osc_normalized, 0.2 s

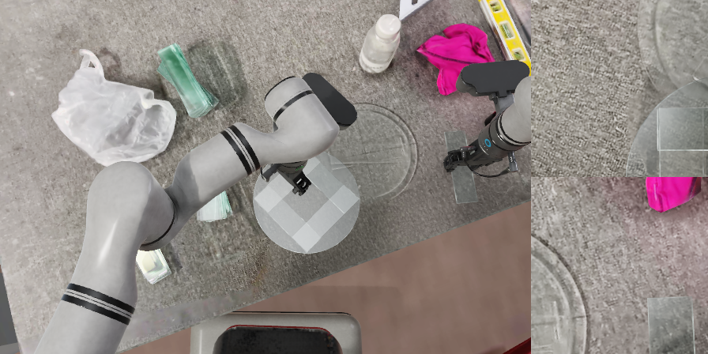R 387 -343 20, 0 -1 -100, 9 -100 0, 38. L 359 -19 31, 0 1 -100, -71 -70 -1, 47. Camera 157 -1 880, 23 2 -97, 1 -100 -2

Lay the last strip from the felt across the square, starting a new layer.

[-0.017, 0.110, 0.055, 0.000, 0.007, 0.112, 0.12, -0.049, 0.096, 0.128, -0.008, 0.003, 0.211, -0.52]
